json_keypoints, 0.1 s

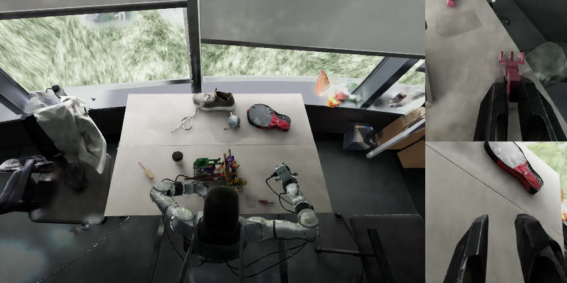R 313 -290 158, 89 17 -42, 38 -79 48, 23. L 131 -30 37, -29 -81 -51, -94 34 0, 9. Camera -92 37 1154, 46 1 -89, 7 -100 2
{"right": {"points": [206.1, -311.0, 208.1, 304.7, -273.1, 147.2, 321.2, -307.4, 168.2]}, "left": {"points": [165.9, 67.5, 97.6, 117.9, -25.0, 36.5, 144.7, -34.6, 36.6]}}

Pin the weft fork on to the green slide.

{"right": {"points": [206.0, -310.9, 208.0, 304.8, -273.3, 147.4, 321.1, -307.2, 168.1]}, "left": {"points": [166.0, 67.4, 104.0, 122.2, -26.7, 43.0, 141.0, -33.4, 43.0]}}
